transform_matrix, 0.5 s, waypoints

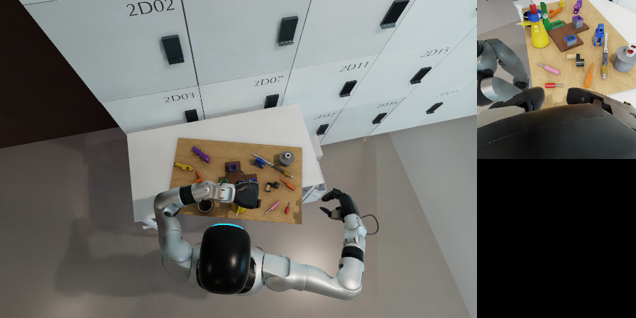R 238 -318 156, 15 81 -57, 97 -23 -8, 24, tips -27 70 135, -27 100 127, -55 42 57. L 228 -32 183, 9 12 -99, -23 -96 -14, 24, tips 26 65 128, 31 99 127, 56 43 50. Camera -14 -21 1181, 36 2 -93, 8 -100 1
right matrix: 0.193 0.970 0.147 0.238 0.542 -0.230 0.808 -0.318 0.818 -0.077 -0.570 0.156; gripper: 0.024; thumb: -0.027 0.070 0.135; index: -0.027 0.100 0.127; middle: -0.055 0.042 0.057
left matrix: 0.970 -0.225 0.094 0.228 -0.236 -0.964 0.121 -0.032 0.064 -0.139 -0.988 0.183; gripper: 0.024; thumb: 0.026 0.065 0.128; index: 0.031 0.099 0.127; middle: 0.056 0.043 0.050

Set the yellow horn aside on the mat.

right matrix: 0.193 0.970 0.147 0.238 0.542 -0.231 0.808 -0.318 0.818 -0.076 -0.571 0.156; gripper: 0.030
left matrix: 0.861 -0.140 0.489 0.185 -0.116 -0.990 -0.079 -0.015 0.495 0.011 -0.869 0.112; gripper: 0.031; thumb: 0.026 0.066 0.128; index: 0.031 0.099 0.126
